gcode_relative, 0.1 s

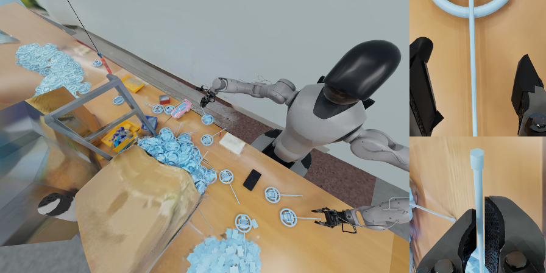R 246 -723 127, 61 -24 -75, -79 -9 -61, 4. L 279 380 111, 50 -49 -72, -70 -71 0, 47. Camera 810 -7 1143, -33 -39 -86, -76 65 0

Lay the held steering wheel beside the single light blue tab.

T1 G91 G1 X4.6 Y10.2 Z8.6 A-0.1 B-0.1 C1.3 S0.0
T2 G91 G1 X1.6 Y-10.7 Z5.5 A0.5 B0.5 C-0.9 S56.1
